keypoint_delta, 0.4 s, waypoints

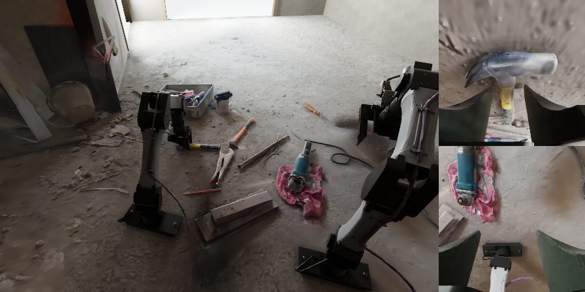R 474 472 545, 13 89 44, 96 1 -29, 87. L -158 776 887, 0 100 -1, 9 1 100, 48. Camera 790, 0 66 75, 100 0 0

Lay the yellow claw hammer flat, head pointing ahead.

R500500500500500500500500500 L502499501500500493500500502
